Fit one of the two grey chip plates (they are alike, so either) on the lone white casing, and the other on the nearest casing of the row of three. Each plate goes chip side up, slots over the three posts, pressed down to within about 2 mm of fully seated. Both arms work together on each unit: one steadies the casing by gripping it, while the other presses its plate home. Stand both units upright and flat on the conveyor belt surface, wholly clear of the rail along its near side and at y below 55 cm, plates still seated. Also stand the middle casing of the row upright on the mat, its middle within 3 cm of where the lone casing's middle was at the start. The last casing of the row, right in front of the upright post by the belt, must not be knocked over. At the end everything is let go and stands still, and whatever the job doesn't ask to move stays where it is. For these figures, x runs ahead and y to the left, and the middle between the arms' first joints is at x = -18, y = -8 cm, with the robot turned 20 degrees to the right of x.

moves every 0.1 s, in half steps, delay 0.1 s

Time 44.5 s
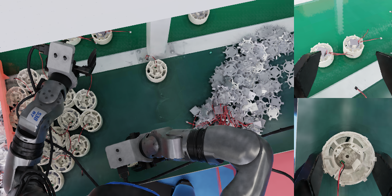C578 R488724263455588485471501596055e542654263 L461702327526545586596499472070e434692250

R506486503500500500517
R513474508
R530444512
R542420515
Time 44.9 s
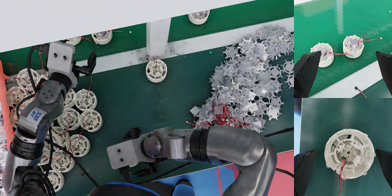C578 R490721263455588485470501595075e544652262 L461702327526545586596499472070e434692250

R548414510
R545422502
R532444500e538470467
R522462499e527484476
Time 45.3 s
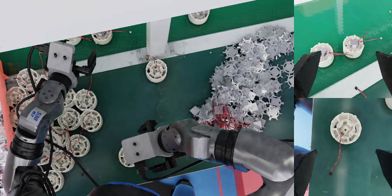C578 R498708265455588486471501596075e552641257 L461702327526545586596499472070e434692250

R510480503
R507490505
R501494506
R501496508
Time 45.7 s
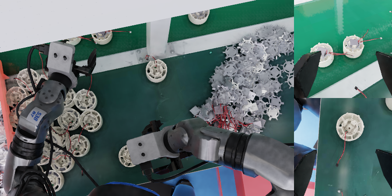C578 R500705264454587483470503595075e554640254 L461702327526545586596499472070e434692250

R503496510
R501496510
R501496506
R501498504
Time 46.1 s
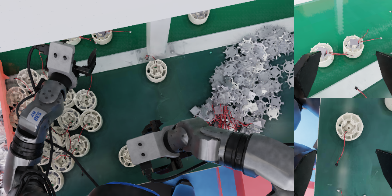C578 R500704264455588484470502595075e554640254 L461702327526545586596499472070e434692250

hold
hold
hold
hold
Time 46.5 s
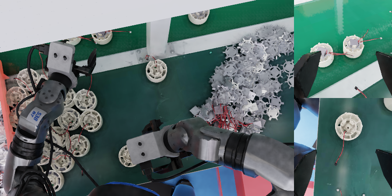C578 R500704264455588484470502595075e554639254 L461702327526545586596499472070e434692250

hold
hold
hold
hold
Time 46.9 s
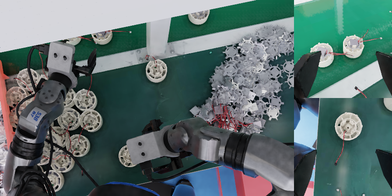C578 R500704264455588484470501595075e554639254 L461702327526545586596499472070e434692250

hold
hold
hold
hold
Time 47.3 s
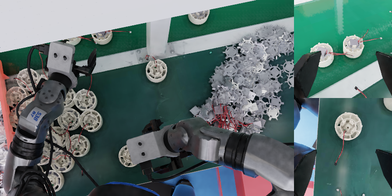C578 R500704265455588484470501595075e554639254 L461702327526545586596499472070e434692250

done
